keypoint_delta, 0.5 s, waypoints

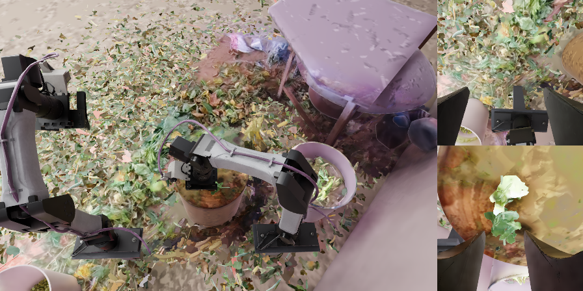R -14 819 324, -10 100 1, -3 -1 100, 44. L -422 617 422, -3 87 49, 100 1 6, 87. Camera 1218, 1 86 50, 100 -2 0

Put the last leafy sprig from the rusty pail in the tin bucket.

R502536498502501504502501495 L500500500500499500500499500
